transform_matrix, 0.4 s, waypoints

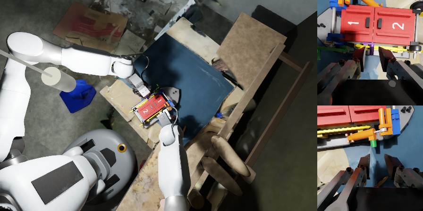R 555 -35 104, 24 22 -95, 97 -14 21, 30. L 518 152 103, 5 -44 -90, -100 -7 -2, 28. Camera 463 -40 1087, 8 11 -99, 81 -59 0
right matrix: 0.088 0.968 0.237 0.555 0.965 -0.141 0.220 -0.035 0.246 0.209 -0.946 0.104; gripper: 0.030
left matrix: 0.053 -0.997 0.052 0.518 -0.896 -0.070 -0.438 0.152 0.441 -0.023 -0.897 0.103; gripper: 0.028

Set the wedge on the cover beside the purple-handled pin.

right matrix: 0.373 0.886 0.277 0.552 0.887 -0.428 0.173 -0.083 0.271 0.182 -0.945 0.097; gripper: 0.032
left matrix: 0.224 -0.948 0.227 0.500 -0.791 -0.313 -0.525 0.186 0.569 -0.062 -0.820 0.128; gripper: 0.060
